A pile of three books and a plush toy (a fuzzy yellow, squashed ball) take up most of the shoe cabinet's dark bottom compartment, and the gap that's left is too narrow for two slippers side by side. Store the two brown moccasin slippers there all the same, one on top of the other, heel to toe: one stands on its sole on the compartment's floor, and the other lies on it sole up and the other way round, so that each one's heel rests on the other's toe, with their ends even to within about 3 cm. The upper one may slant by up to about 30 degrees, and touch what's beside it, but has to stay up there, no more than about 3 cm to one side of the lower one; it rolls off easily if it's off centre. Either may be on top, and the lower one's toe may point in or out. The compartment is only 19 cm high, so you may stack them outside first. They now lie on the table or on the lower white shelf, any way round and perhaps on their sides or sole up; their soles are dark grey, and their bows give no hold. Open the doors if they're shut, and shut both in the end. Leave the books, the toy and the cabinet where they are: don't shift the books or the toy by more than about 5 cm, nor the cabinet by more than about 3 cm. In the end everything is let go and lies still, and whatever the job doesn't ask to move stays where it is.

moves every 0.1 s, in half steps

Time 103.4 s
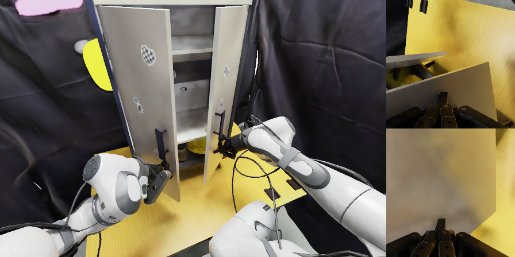C537 R528647406432567529552572454000e597599268 L479649371546574549447567448000e416567234

R414510547500514504500e501448564 L560508605511502493500e489466656
R424514548500514502500e493440566 L554510603511502493500
R436516551498514498500 L547514606510502495500
R446520552498514496500 L541514608512500497500
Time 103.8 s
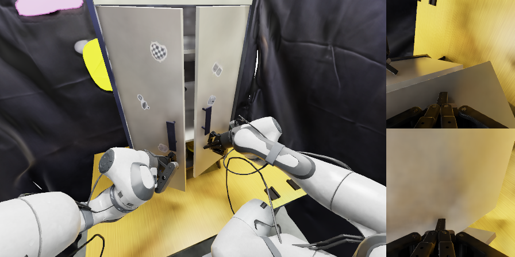C537 R517646412431564534548576455000e599594277 L485649384547570554449571452000e415564251

R456520549496512496500 L536514601510500497500
R460520553496514496500 L527514607512500497500
R461516559498514498500 L519514612514498499500
R474514550498512496500 L511516589510498499500
